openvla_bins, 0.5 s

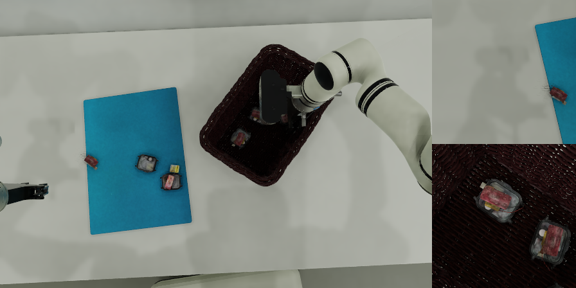R 167 -67 933, -9 16 98, 0 -99 16, 56. L -342 82 747, 1 0 100, 100 4 -1, 28. Camera 912, 0 -26 -96

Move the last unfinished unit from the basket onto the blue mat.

129 128 130 128 128 128 241 128 128 128 128 128 128 117
